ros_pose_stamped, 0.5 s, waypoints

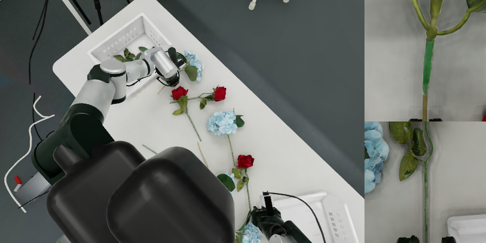R 245 -363 140, 19 25 -95, 80 -60 0, 23. L 396 364 34, 10 0 -99, -2 -100 0, 3. Camera 153 20 1056, 13 13 -98, 72 -69 0
right_pose: {position: {x: 0.2445, y: -0.3634, z: 0.1398}, orientation: {x: -0.884, y: -0.440, z: -0.140, w: 0.070}}
right_gripper: {position: 0.0234}
left_pose: {position: {x: 0.3955, y: 0.3637, z: 0.0342}, orientation: {x: -0.999, y: 0.011, z: -0.052, w: 0.000}}
left_gripper: {position: 0.0031}

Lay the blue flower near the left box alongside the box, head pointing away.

right_pose: {position: {x: 0.2445, y: -0.3634, z: 0.1399}, orientation: {x: -0.884, y: -0.440, z: -0.139, w: 0.070}}
right_gripper: {position: 0.0236}
left_pose: {position: {x: 0.3949, y: 0.3620, z: 0.0266}, orientation: {x: -0.999, y: 0.013, z: -0.052, w: -0.001}}
left_gripper: {position: 0.0000}
